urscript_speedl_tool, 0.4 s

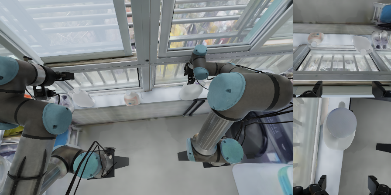R 290 952 563, -2 100 -3, 20 -3 -98, 77. L -394 566 343, -6 89 45, -99 -1 -11, 88. Camera 1339, -1 92 40, 100 1 0

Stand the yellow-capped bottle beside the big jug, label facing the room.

speedl(in_tool([0.278, -0.025, -0.009, 0.07, -0.05, 1.05]), a=5) # right
rq_move(25) # right
speedl(in_tool([0.000, 0.000, 0.000, 0.00, 0.00, 0.00]), a=5) # left
rq_move(0) # left
